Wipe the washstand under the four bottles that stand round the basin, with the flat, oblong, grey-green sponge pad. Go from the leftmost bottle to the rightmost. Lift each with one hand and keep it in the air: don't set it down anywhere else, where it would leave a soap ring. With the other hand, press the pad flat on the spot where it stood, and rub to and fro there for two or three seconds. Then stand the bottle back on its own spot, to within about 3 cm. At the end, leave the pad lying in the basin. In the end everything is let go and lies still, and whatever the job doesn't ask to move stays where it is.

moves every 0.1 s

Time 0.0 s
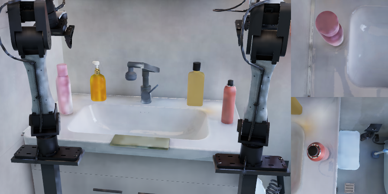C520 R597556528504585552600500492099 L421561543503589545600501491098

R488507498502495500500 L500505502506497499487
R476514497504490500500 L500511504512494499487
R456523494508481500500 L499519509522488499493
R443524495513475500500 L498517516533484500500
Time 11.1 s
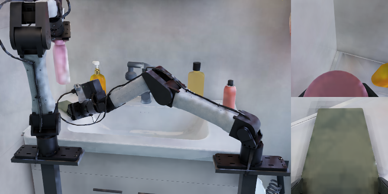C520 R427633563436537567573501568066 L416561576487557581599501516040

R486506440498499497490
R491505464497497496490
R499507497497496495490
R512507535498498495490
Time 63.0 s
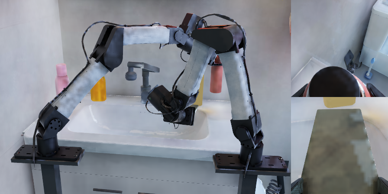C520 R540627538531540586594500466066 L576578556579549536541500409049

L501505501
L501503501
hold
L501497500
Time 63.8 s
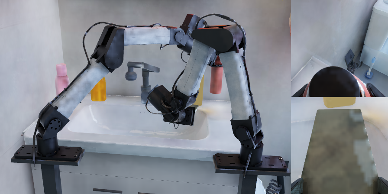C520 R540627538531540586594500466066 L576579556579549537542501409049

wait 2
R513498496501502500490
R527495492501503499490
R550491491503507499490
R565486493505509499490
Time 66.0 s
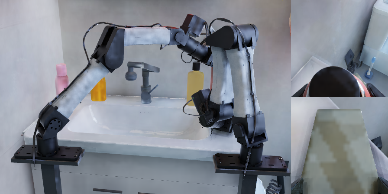C520 R582632535552539576582501443066 L576579556579549537542501409049

R508508511497497499490
R484508493497495500490
R470508476497495500490
R468508466497497501490
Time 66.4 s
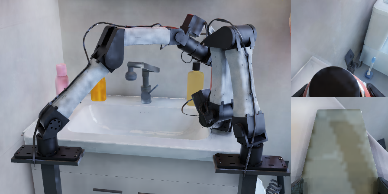C520 R577632535547539579586501448066 L576579556579549537542501409049

R495508483497501500490
R520508503497504500490
R537508519497506499490
R535508527497502499490
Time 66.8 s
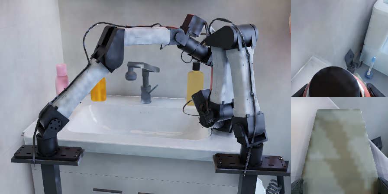C520 R582632535551539576583501444066 L576579556579549537542501409049

R508508511497497500490
R485508493497495500490
R470508476497495500490
R468508466497497501490
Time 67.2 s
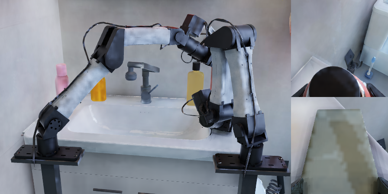C520 R579632536548539578585501447066 L576579556579549537542501409049

R495508483497501500490
R521508503497505500490
R537508519497506499490
R535508528497502499490
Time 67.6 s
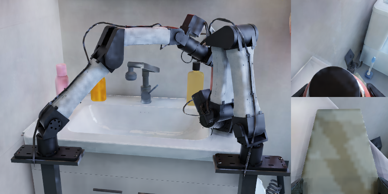C520 R580632534551539577583502444066 L576579556579549537542501409049

R507508512497497500490
R484508493497495500490
R473508480497495500490
R476508475497497501490
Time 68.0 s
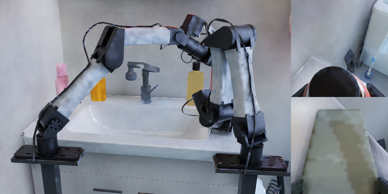C520 R578632536548539579585501448066 L576579556579549537542501409049

R493493486500500499490
R503477499503500496490
R481469504505493496490
R453468504505486495490
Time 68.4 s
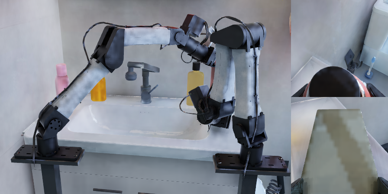C520 R572626534542536583588503454066 L576579556579549537542501409049

R430483501501478495490 L509506487
R420496501499475496490 L517511475
R423508507497476496490 L527532461
R422516512495476496490 L532552453
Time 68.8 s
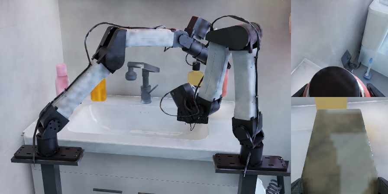C520 R550622534521534592597502477066 L580580551579548537541502409049

R432514517496479498490 L523566467
R440508518498482501490 L512564487498497499490
R463504512500488502490 L504545505500496496490
R478503507500493501490 L498527518501494494490
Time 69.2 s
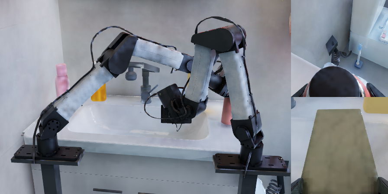C520 R532626539505537593600499495066 L586604536579553532537501407049

R489503503500496501490 L499507518502495494490
R492502503500497501490 L498502514501496496490
R492502503 L498502511500496497490
R493502503 L497504509500497498490
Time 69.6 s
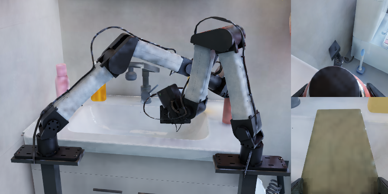C520 R531626539503538593600499497066 L587604538580550534538501408049

R494501503 L496505509499497499490
R496500502 L496506508499497499490
R497499502 L496507507
L496506506
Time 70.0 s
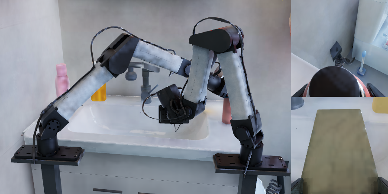C520 R529626540502537593600500498066 L586604540580549535540501408049

L498503503
L499502501
hold
L500502499
L500502499
L500502499
L500502499
L500502499
hold
L500502499
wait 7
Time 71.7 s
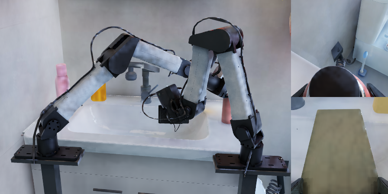C520 R529626540501537593600500498066 L586604541580548536541500409049

L500501499500500501540
L500501499500500501540
L500501499500500501537
L500501499500500501506
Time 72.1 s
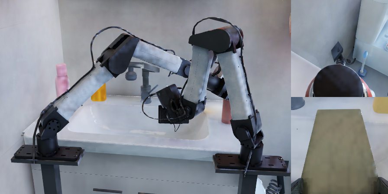C520 R529626540501537593600500498066 L586604541580548536541500409091

hold
hold
hold
hold
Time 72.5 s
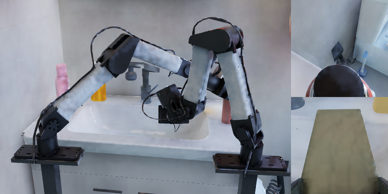C520 R529627540501537593600500498066 L586604541580548536541500409092

L490493496
L480486492
R493504501500492500490 L465471493499499501500
R485507502499484500490 L457444495501498498500
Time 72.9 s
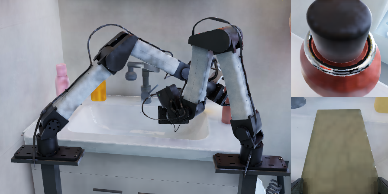C520 R528627540499538593600499501066 L579610538576556534541501409092

R471513505498471500490 L452415511502495494500
R461514508498462501490 L447405526503492493500
R451515513499456501490 L441414539502489495500
R443513514500451502490 L437433541500489499500
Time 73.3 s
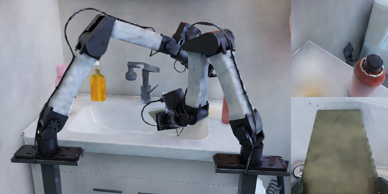C520 R521636543473545585595498531066 L565582547576548543549500413092

R439512516502448504490 L437447539499488502500
R439512515504447505490 L439449537498489502500
R446521508505446505490 L442442536499489501500
R452528501506446506490 L442435536501488499500
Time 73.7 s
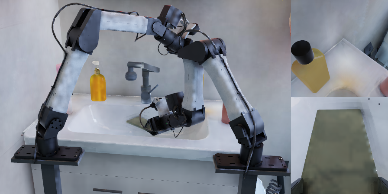C520 R507646551439546564572500569066 L549570562568551552561500420092

R461535496506449507490 L450440528501490498500
R468540490506451507490 L458451519501492498500
R476533485505462507490 L472468507500496499500
R483526482504472506490 L483481498
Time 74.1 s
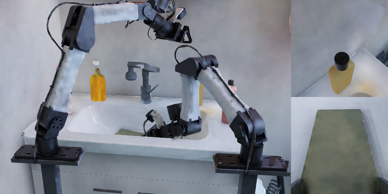C520 R499659554418541540544500590066 L539559571564550558567500426092

R490513481502482504525 L488485494
R494504485501488503525 L491483494
R498500489500493502522 L492481495
R499498492500495502500 L492480496502500497500
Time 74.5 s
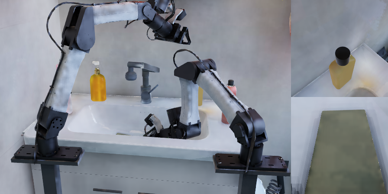C520 R497663551413539531533500594089 L538560570563552557567500426092

R499499493500496502500 L493480496503500497500
R499499494500496501500 L495483497502500497500
R500488495500497501500 L497492499
R501477496 L499502502
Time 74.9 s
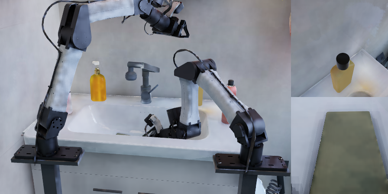C520 R497663549412538528530500595089 L536553569565548559567500426092

R501456498 L501507503
R499433502 L502507502
R497420506503499502500 L502507501
R497421506503500502500 L503507501
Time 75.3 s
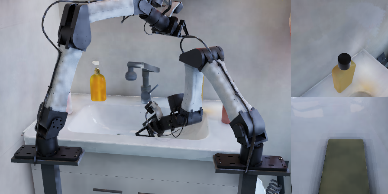C520 R496644549411536528530499596089 L535553569564548559568500426092

R500443501 L503507501
R503463497496500498500 L503507501
R504484495495500497500 L502507501
R504494495495500498500 L502507501
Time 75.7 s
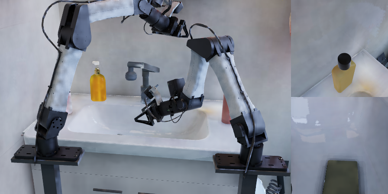C520 R496632550411536528529499596089 L535553569564548559568500426092

R504497497497501499500 L502506501
R503495498 L502506501
R502493499 L502505500
R502492499 L501502500
